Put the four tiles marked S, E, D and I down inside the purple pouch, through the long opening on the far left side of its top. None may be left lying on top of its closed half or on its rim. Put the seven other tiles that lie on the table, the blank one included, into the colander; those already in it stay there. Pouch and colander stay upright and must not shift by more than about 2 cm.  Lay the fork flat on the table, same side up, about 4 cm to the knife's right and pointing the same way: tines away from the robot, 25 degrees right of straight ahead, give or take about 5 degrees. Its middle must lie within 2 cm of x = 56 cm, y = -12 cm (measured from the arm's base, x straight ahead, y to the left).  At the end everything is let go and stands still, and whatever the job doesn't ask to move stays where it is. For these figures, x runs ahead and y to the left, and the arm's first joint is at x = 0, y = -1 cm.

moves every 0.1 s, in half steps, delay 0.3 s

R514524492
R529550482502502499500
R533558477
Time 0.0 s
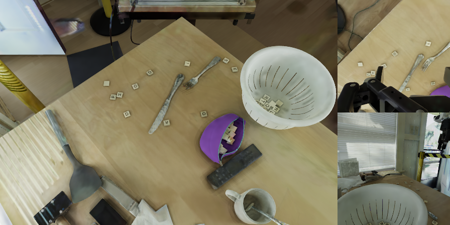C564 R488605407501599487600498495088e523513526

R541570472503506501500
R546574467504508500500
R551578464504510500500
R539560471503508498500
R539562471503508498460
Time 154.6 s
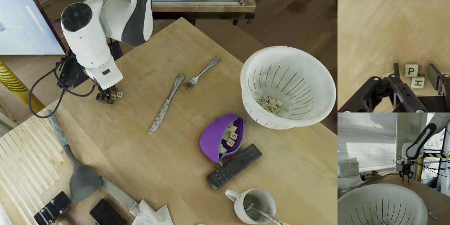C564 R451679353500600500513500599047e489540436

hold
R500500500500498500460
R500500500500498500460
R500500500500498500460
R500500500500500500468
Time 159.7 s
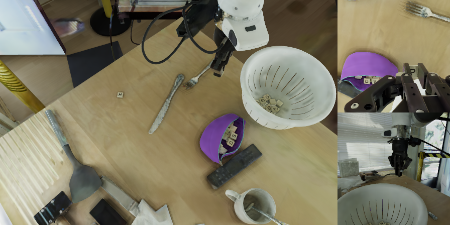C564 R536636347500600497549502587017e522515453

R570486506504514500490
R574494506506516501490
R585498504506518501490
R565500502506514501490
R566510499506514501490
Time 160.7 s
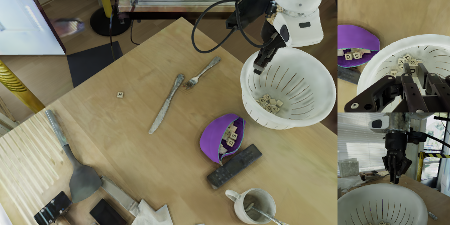C564 R564634347502600498560501580017e529517451

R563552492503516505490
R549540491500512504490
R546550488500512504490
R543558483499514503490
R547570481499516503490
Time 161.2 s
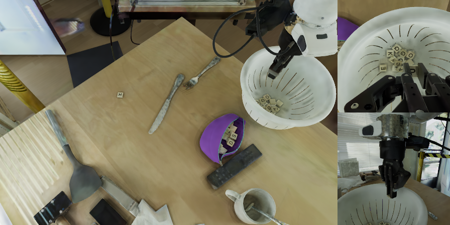C564 R576641347502600500565499576017e533522445

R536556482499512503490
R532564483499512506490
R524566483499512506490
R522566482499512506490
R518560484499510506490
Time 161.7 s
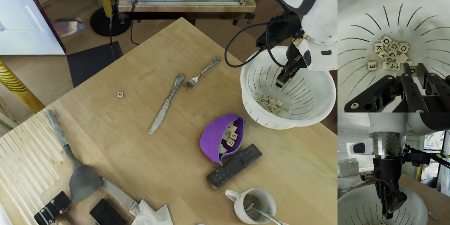C564 R585652347502600501569498572017e537528439

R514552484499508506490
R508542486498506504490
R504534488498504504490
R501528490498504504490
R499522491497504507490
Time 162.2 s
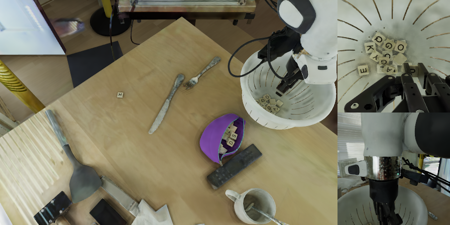C564 R590663346502600501572498569017e540534433

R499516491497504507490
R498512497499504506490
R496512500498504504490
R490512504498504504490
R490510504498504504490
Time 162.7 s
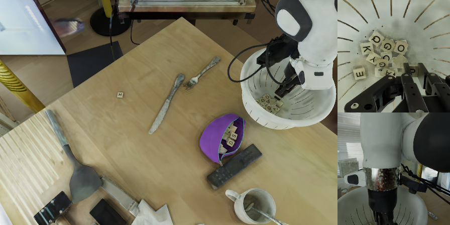C564 R591668345502600501572498569017e541537431

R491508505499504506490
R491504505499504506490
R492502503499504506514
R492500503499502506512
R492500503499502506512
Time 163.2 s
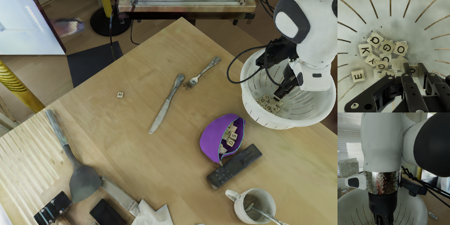C564 R591670345502600501573498569017e542538430

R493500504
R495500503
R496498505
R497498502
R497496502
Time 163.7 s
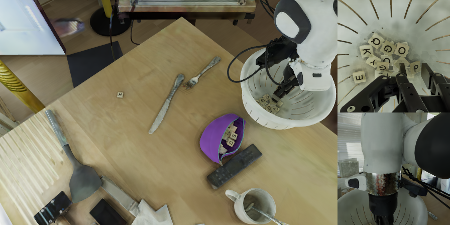C564 R590670345500600500573500568029e542538431

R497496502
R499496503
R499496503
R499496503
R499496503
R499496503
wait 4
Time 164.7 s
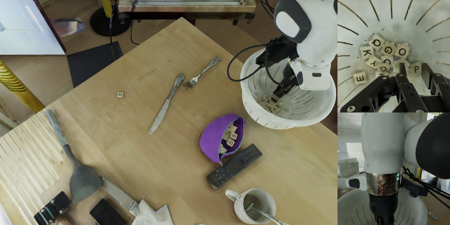C564 R590670346500600500573500568029e542537431

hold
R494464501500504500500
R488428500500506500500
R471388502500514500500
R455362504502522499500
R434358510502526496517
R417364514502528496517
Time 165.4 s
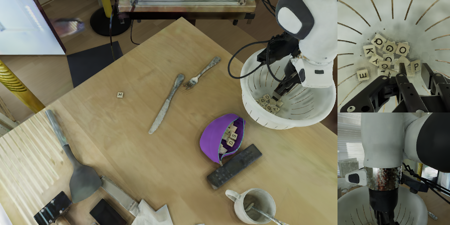C564 R589667345499600500574501568029e542536432

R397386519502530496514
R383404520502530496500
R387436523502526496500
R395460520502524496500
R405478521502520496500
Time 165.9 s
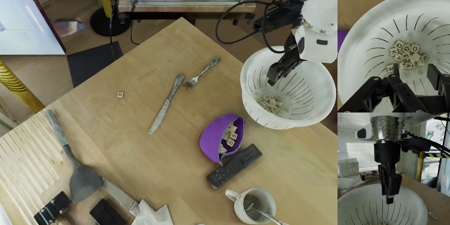C564 R575640344498600499583502555046e535523444

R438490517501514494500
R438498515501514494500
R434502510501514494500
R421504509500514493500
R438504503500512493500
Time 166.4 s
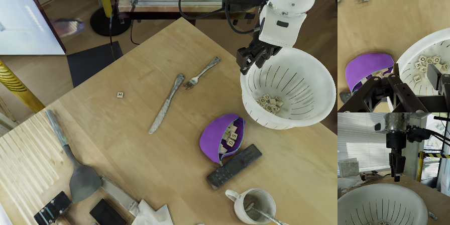C564 R555633347497600499590503543046e529516452

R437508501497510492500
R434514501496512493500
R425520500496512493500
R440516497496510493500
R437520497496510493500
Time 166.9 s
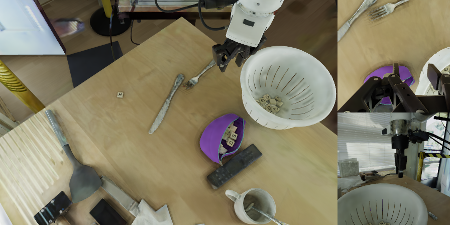C564 R541634349497600501594502534046e526515454

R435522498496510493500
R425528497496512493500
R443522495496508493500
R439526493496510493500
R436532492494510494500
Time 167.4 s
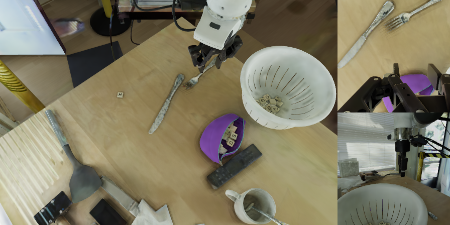C564 R527637351497600502597502526046e523515455

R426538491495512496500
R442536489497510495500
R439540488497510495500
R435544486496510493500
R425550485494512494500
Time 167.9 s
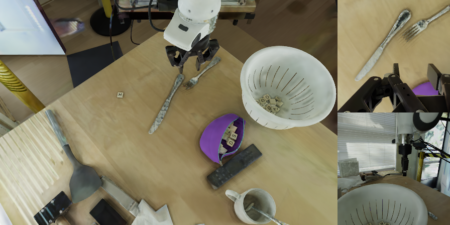C564 R513641353498600502598502517046e520515454

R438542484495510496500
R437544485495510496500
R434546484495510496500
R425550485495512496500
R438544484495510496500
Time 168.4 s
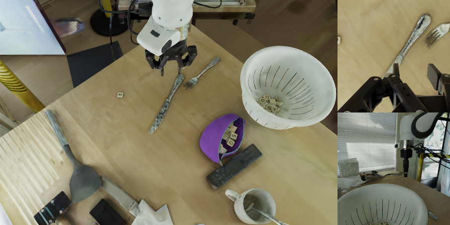C564 R501647355498600502600502509046e517517452

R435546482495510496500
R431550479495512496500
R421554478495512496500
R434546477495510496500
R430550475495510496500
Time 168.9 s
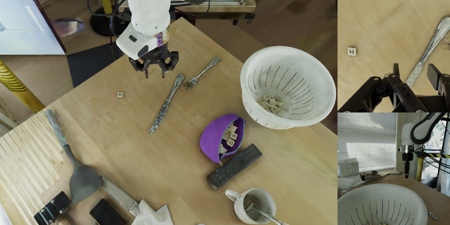C564 R489654357498600502600502500046e513519448

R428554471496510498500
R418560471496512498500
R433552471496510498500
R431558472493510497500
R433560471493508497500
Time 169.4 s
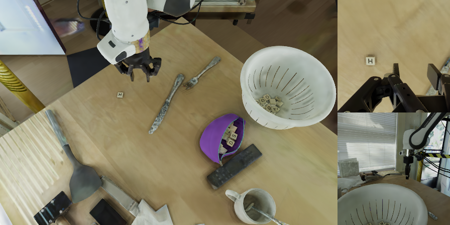C564 R476660358499600502600501491046e509523444

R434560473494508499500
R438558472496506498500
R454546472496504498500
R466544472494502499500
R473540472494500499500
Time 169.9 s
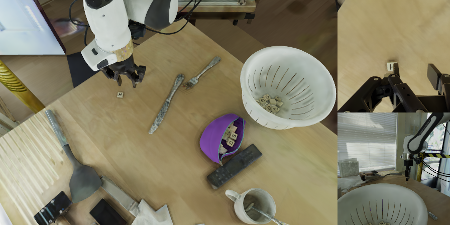C564 R465668358499600502599501484046e504528439

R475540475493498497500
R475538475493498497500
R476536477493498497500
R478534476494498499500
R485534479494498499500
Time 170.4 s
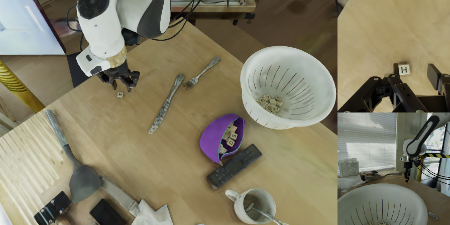C564 R460673357499600502598501482046e502532436

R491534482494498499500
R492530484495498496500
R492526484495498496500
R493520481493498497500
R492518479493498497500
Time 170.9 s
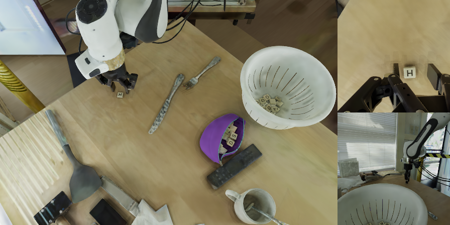C564 R459677358499600502598502482046e501534435

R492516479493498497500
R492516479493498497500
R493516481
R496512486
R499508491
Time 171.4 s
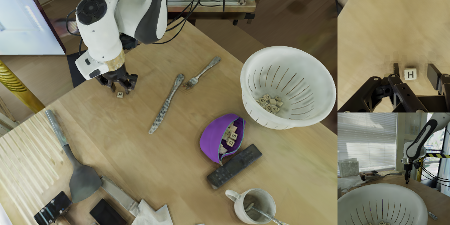C564 R458678357499600502598501482046e500535434

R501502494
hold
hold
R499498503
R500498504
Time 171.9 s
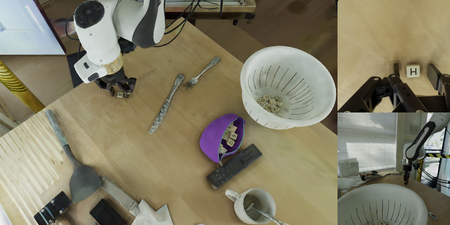C564 R458680355500600499599500483046e499537433

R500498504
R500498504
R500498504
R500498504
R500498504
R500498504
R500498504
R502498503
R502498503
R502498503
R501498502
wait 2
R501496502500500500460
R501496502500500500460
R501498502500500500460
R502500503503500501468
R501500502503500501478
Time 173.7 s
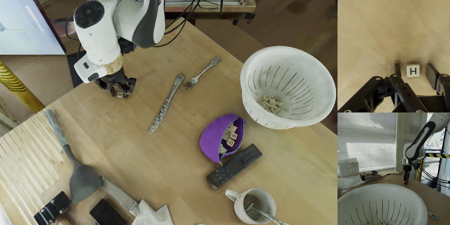C564 R458680355500600499598500483038e499537433

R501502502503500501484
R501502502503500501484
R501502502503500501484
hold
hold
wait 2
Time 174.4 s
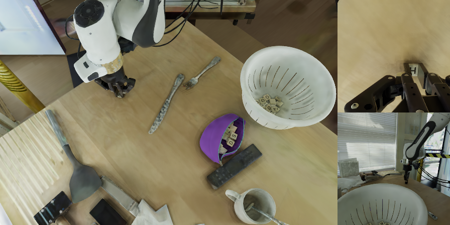C564 R458680355500600499599500483017e499537433

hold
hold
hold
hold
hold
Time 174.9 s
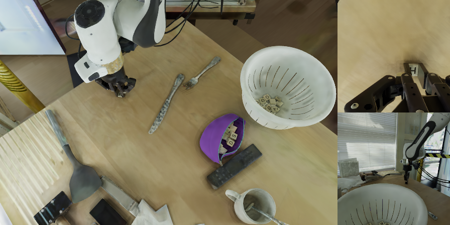C564 R458680356500600500599500483017e499537433

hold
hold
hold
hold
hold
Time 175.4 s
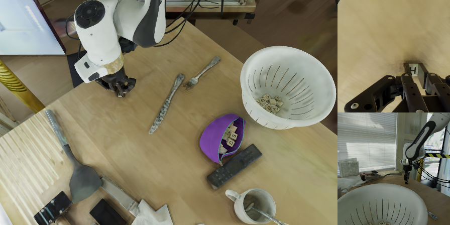C564 R458679356500600501598500483017e500536433

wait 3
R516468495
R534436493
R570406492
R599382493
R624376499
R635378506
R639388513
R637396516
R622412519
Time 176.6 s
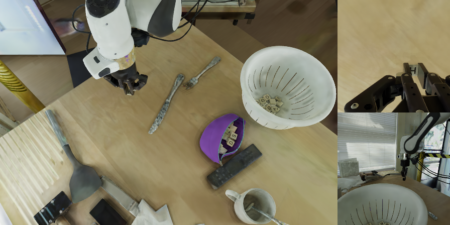C564 R468668351499600501599501483017e505531436

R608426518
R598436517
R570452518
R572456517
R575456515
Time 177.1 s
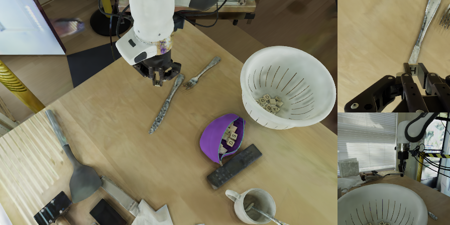C564 R494650348499600501598501483017e516521446

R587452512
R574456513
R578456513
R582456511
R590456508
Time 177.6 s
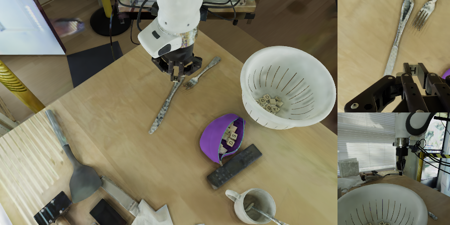C564 R507643347499600501598501482017e520518449

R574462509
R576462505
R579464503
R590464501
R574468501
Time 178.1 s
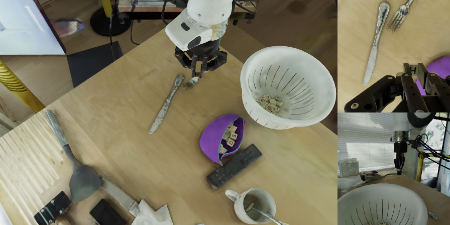C564 R521638347499600501598501482017e523516452

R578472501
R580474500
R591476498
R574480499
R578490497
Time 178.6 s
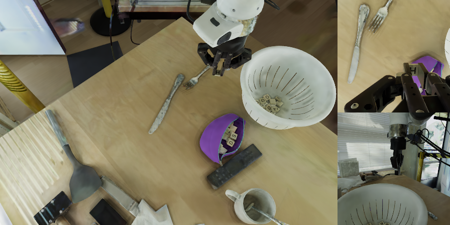C564 R535634346499600500598501482017e526516452

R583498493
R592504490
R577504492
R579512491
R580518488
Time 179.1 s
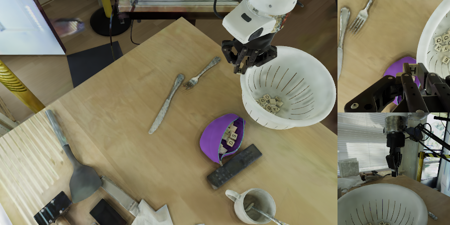C564 R550632345499600500598501482017e530517452

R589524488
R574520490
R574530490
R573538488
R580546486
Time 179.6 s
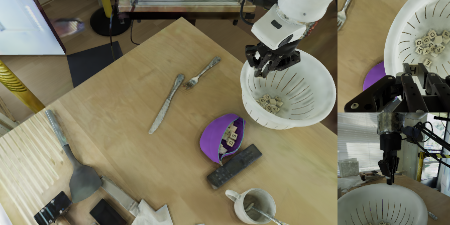C564 R564635343499600500598501482017e534520448

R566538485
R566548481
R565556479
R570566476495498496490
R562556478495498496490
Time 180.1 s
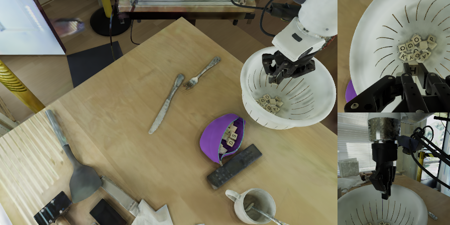C564 R575642343498600502598502482017e538524443

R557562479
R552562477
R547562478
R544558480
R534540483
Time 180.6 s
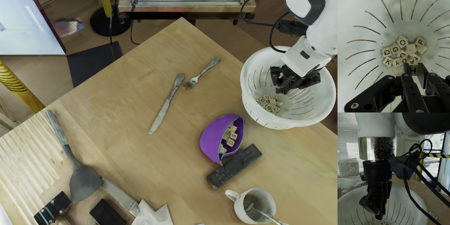C564 R585654341498600502598502483017e544532436

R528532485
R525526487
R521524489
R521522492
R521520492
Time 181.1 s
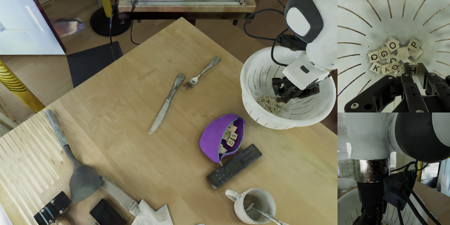C564 R590664339498600502598502483017e547538432

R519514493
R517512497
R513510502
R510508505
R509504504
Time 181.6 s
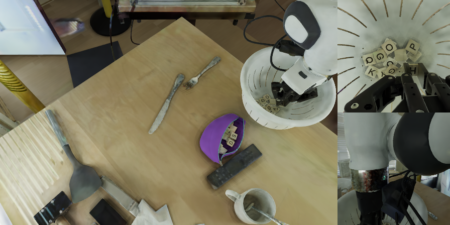C564 R591669339498600502598502483017e548541430

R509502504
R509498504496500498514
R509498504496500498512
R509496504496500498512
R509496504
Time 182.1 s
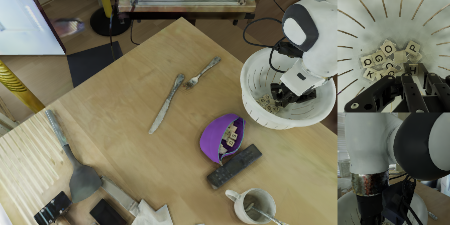C564 R591670339498600502598502483017e548542429

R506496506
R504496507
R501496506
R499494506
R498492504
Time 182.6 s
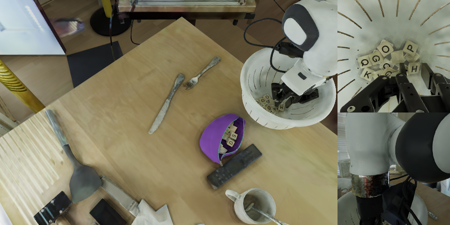C564 R592671339499600500598501483029e548542430

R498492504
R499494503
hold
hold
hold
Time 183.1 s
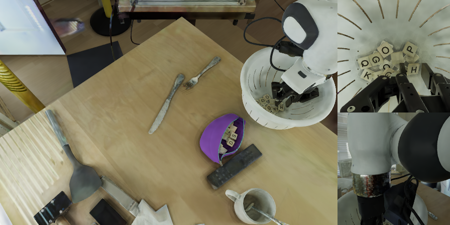C564 R592670339499600500598501483029e548541430

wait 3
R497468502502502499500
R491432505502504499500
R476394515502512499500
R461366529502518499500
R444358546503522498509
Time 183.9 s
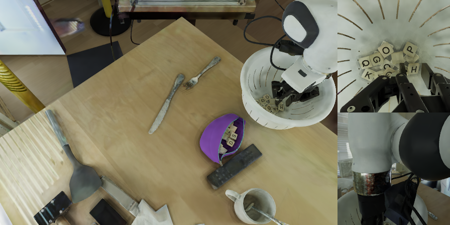C564 R592669339499600500598501483029e548541430

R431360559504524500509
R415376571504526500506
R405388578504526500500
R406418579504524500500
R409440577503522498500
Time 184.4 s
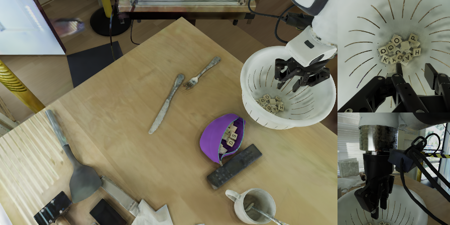C564 R585646342499600498596500472039e542527441

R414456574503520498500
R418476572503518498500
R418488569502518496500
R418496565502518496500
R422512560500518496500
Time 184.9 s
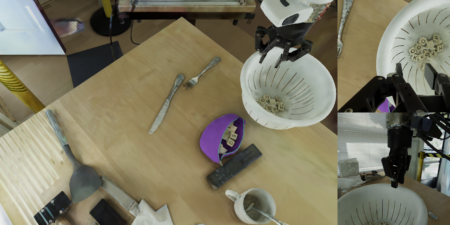C564 R568632353498600499591501458038e534515456

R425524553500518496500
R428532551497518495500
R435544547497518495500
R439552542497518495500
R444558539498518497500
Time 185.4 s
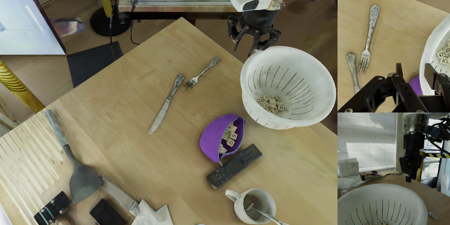C564 R552634364498600501586502449038e529511465

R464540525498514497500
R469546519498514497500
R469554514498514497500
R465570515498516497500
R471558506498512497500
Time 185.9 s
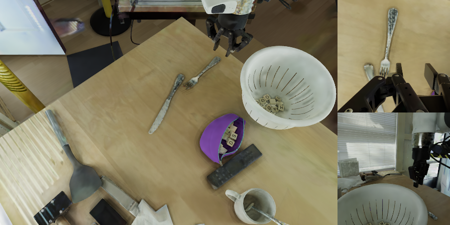C564 R541644372499600501581502441038e527510466

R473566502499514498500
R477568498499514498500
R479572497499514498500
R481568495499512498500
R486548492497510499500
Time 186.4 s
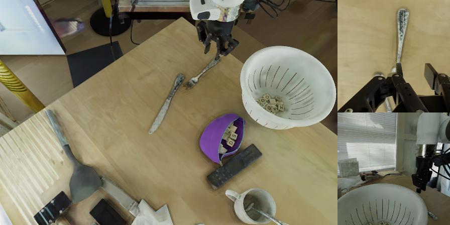C564 R536654377499600501576501435038e526511464

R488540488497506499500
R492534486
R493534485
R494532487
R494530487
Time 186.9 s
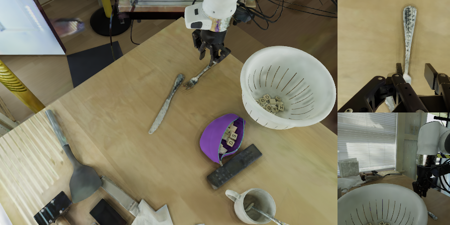C564 R533665379499600501572501431038e527514456

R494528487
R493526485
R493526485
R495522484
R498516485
